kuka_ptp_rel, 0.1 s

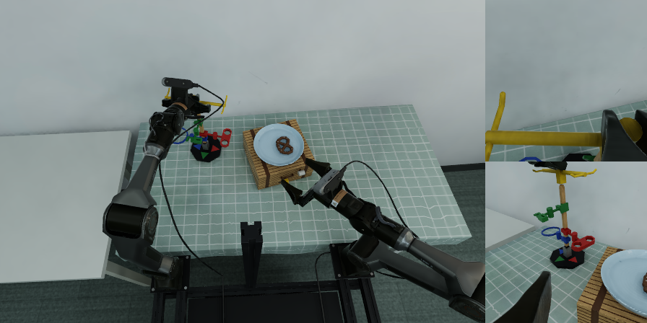R joints 42 42 -18 -1 -10 1, 204 -115 264, 75 64 -13, 64 -76 -8, 100. L joints -13 92 -82 -2 25 0, 472 178 313, 85 -22 -48, -26 -97 0, 16. Camera -155 49 981, 50 -1 -87, -7 -100 -2

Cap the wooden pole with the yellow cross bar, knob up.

L: PTP_REL {A1 -0.14, A2 -0.02, A3 -0.05, A4 0.56, A5 0.10, A6 -0.47}
L: GRIP(0.0)
